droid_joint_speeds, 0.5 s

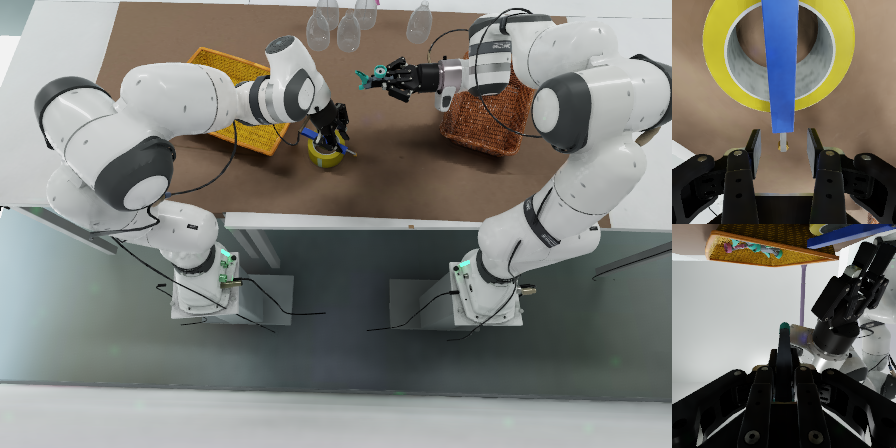R joints 5 7 5 -136 93 93 36, 435 -66 201, -10 100 -1, -100 -10 0, 16. L joints -16 -10 -36 -142 -44 138 -76, 306 20 94, -14 -41 -90, 89 -45 6, 41. Camera -278 19 1054, 33 1 -94, 3 -100 0

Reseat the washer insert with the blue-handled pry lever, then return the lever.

[0.00, 0.00, 0.00, 0.00, 0.00, 0.00, 0.00, 1.00, 0.01, 0.00, -0.01, 0.00, 0.00, 0.00, 0.00, 0.54]
